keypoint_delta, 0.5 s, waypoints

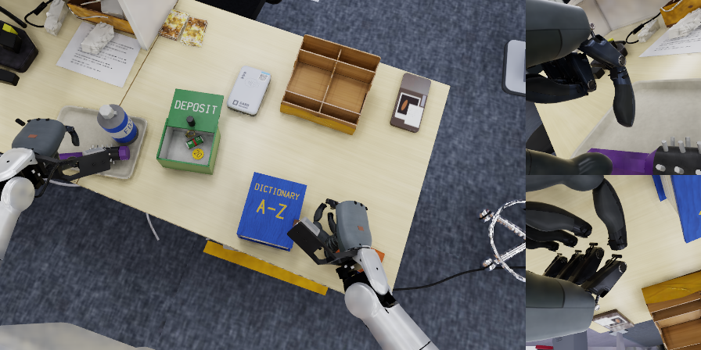R 114 805 143, -54 81 20, 14 -16 98, 0, tips 21 91 49, 6 125 123, -22 86 78, -43 102 81, -63 119 75. L -429 786 299, 0 100 9, -3 9 -99, 28, tips 20 -59 62, 15 -136 136, -18 -102 59, -38 -117 64, -56 -130 67. Camera 851, 0 96 30, 100 0 0

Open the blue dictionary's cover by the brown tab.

R475472487478484499478484499t500500500i500500500 L568465460585482520591484470t500499502i499511494
